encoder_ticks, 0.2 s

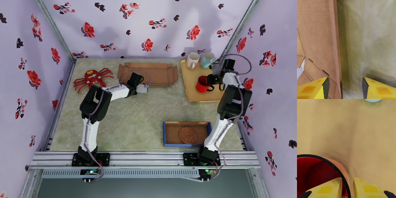R joints -19 117 89 -31 -17 -25, 492 -421 83, 55 12 -82, 19 -98 -2, 12. L joints -30 122 78 -8 -20 69, 477 89 28, 67 0 -74, -74 4 -67, 38. Camera -174 2 949, 51 -1 -86, -1 -100 1
1831,3384,3061,1695,1854,1767,12,1701,3435,2938,1956,1819,2833,38

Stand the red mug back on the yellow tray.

1824,3361,3064,1670,1855,1759,32,1710,3466,2987,1968,1827,2840,30
